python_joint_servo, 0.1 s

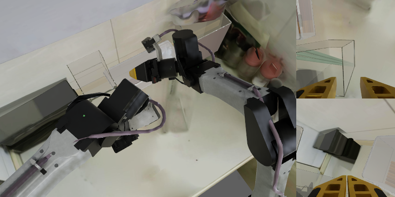R joints 17 118 81 5 -58 24, 449 -23 159, 18 94 -28, 56 -33 -76, 0. L joints -49 100 96 -67 -6 23, 271 24 188, 30 -17 -94, -91 -34 -23, 26. Camera 56 -1 806, 42 -7 -91, -17 -99 0
right.servo_j([0.297, 2.065, 1.413, 0.083, -1.005, 0.415])
right.gripper.move(0.000)
left.servo_j([-0.859, 1.748, 1.672, -1.169, -0.109, 0.402])
left.gripper.move(0.026)

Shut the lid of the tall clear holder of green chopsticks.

right.servo_j([0.339, 2.149, 1.554, -0.034, -1.160, 0.194])
left.servo_j([-0.895, 1.709, 1.669, -1.159, -0.207, 0.264])
left.gripper.move(0.052)
